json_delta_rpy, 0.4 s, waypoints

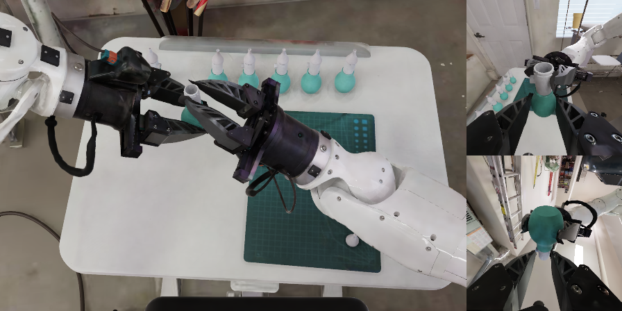R 397 74 303, 20 82 54, -97 25 -2, 21. L 395 76 244, 9 -83 -55, -99 -10 -1, 38. Camera 0 0 855, 49 4 -87, 3 -100 -2

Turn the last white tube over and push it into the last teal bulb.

{"right": {"position": {"x": -0.1, "y": 0.1, "z": -2.6}, "rotation": {"roll": -0.4, "pitch": 0.1, "yaw": 0.0}, "grip": 0.45}, "left": {"position": {"x": -0.1, "y": -0.3, "z": 1.0}, "grip": 0.00}}
